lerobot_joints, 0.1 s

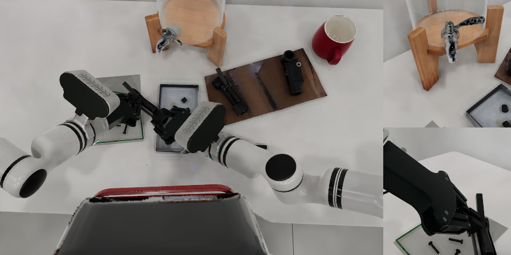R joints 29 104 -159 -79 139 -15 -88, 349 49 68, 50 65 -57, 77 -64 -5, 30. L joints -4 -107 121 101 -25 -44 7, 382 108 94, 59 -39 -71, -63 -77 -10, 8. Camera 105 -15 796, 29 0 -96, -1 -100 0
{"right_j1.pos": 29.3, "right_j2.pos": 103.9, "right_j3.pos": -159.5, "right_j4.pos": -78.8, "right_j5.pos": 139.1, "right_j6.pos": -15.1, "right_j7.pos": -88.4, "right_grip.pos": 48, "left_j1.pos": -4.0, "left_j2.pos": -107.3, "left_j3.pos": 120.9, "left_j4.pos": 100.5, "left_j5.pos": -25.1, "left_j6.pos": -43.5, "left_j7.pos": 7.4, "left_grip.pos": 13}

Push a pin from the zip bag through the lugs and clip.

{"right_j1.pos": 29.3, "right_j2.pos": 103.8, "right_j3.pos": -159.3, "right_j4.pos": -78.6, "right_j5.pos": 139.0, "right_j6.pos": -14.7, "right_j7.pos": -88.4, "right_grip.pos": 0, "left_j1.pos": -3.8, "left_j2.pos": -107.2, "left_j3.pos": 121.0, "left_j4.pos": 100.5, "left_j5.pos": -25.3, "left_j6.pos": -43.1, "left_j7.pos": 7.4, "left_grip.pos": 35}
